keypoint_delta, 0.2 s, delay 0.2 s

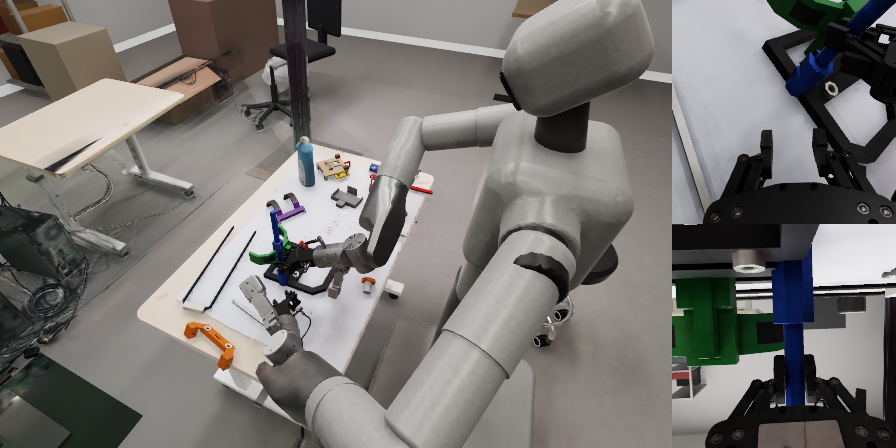R -148 753 644, -81 50 32, -37 -1 -93, 14. L -137 783 542, -19 50 85, 78 -44 44, 31. Camera 844, 0 69 72, 100 0 0

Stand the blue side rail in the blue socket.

R507499533476502425498502448 L500500500503498502496502498
